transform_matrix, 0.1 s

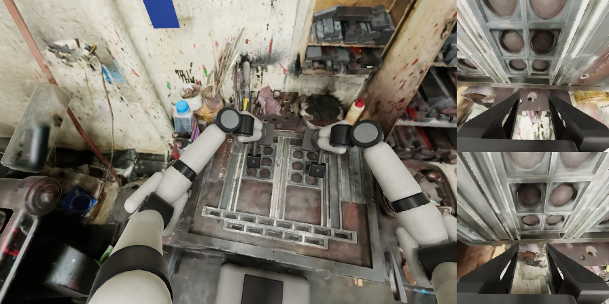R 563 -107 60, 42 1 -91, 4 100 3, 49. L 566 80 70, 43 -4 -90, 2 100 -4, 50. Camera 123 43 735, 48 17 -86, 17 -98 -10
right matrix: -0.908 0.038 0.418 0.563 0.046 0.999 0.009 -0.107 -0.417 0.027 -0.909 0.060; gripper: 0.049
left matrix: -0.902 0.018 0.431 0.566 0.000 0.999 -0.041 0.080 -0.432 -0.037 -0.901 0.070; gripper: 0.050

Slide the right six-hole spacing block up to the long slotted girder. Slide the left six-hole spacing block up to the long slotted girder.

right matrix: -0.912 0.026 0.410 0.569 0.034 0.999 0.011 -0.095 -0.410 0.024 -0.912 0.061; gripper: 0.050
left matrix: -0.905 0.021 0.424 0.572 0.011 1.000 -0.027 0.073 -0.424 -0.020 -0.905 0.066
